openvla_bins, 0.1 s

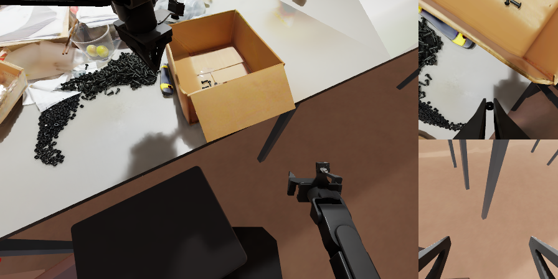R 320 116 611, 11 -44 89, 99 -4 -15, 99. L -128 -171 430, 0 51 86, 76 56 -33, 9. Base. Camera 455, -1 -50 -87

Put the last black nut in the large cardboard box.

128 128 128 128 128 128 253 136 122 130 129 127 128 0 128 128 128
